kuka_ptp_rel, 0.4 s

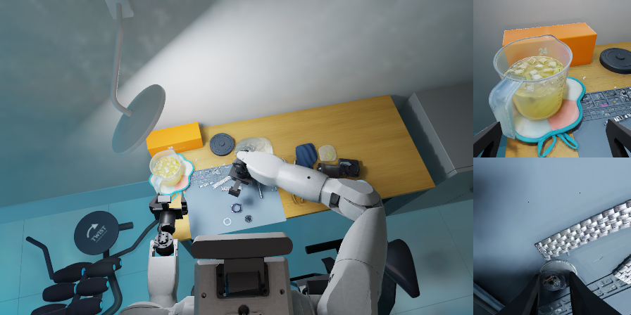R joints -59 -30 89 85 28 6 73, 550 -47 13, -1 0 -100, 44 90 -1, 26. L joints -30 4 3 -126 4 25 0, 459 239 138, 95 -2 -32, -3 -100 -2, 89. Camera 45 14 1327, 43 -3 -90, -6 -100 0

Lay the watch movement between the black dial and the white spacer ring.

R: PTP_REL {A1 0.04, A2 -0.02, A3 -0.03, A4 0.08, A5 0.34, A6 -0.03, A7 0.03}
R: GRIP(18.6)
